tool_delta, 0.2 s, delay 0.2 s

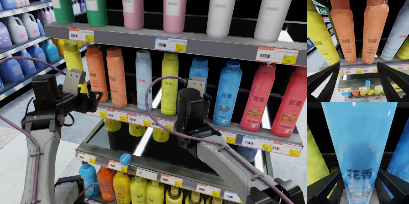R 149 391 646, 32 2 95, 95 0 -32, 56. L -222 381 646, 36 19 92, 93 0 -36, 84. Camera 765, 0 55 84, 100 0 0

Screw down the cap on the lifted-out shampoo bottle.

R501501485501497497459 L487537484499486503501
